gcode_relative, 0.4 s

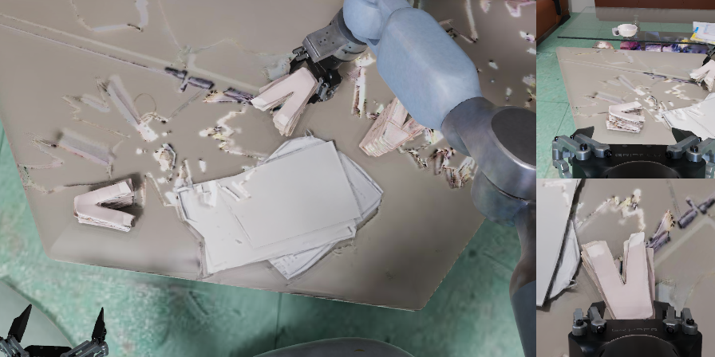R 646 -99 37, 3 34 -94, 94 31 14, 66. L 298 336 240, 79 -20 -58, -24 -97 0, 103. Camera 172 63 1208, 25 -5 -97, -20 -98 0

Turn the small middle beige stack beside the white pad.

T1 G91 G1 X0.7 Y1.5 Z-0.4 A0.0 B-0.1 C-2.3 S24.5
